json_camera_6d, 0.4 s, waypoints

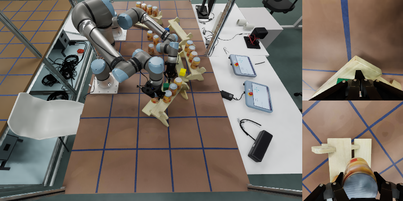R 30 -29 913, 1 49 87, -81 -51 30, 65. L 161 -170 1182, -7 89 44, 100 5 7, 0. Camera 1005, -1 -49 -87
{"right": {"position": [0.030, -0.029, 0.913], "rotation": [-0.592, 0.704, -0.391, -0.806, -0.513, 0.297], "gripper": 0.065}, "left": {"position": [0.161, -0.170, 1.182], "rotation": [-0.038, -0.443, 0.896, 0.997, 0.050, 0.066], "gripper": 0.000}}

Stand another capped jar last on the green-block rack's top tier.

{"right": {"position": [0.075, 0.013, 0.918], "rotation": [-0.592, 0.704, -0.392, -0.806, -0.512, 0.297], "gripper": 0.025}, "left": {"position": [0.160, -0.170, 1.185], "rotation": [-0.041, -0.450, 0.892, 0.996, 0.052, 0.072], "gripper": 0.000}}
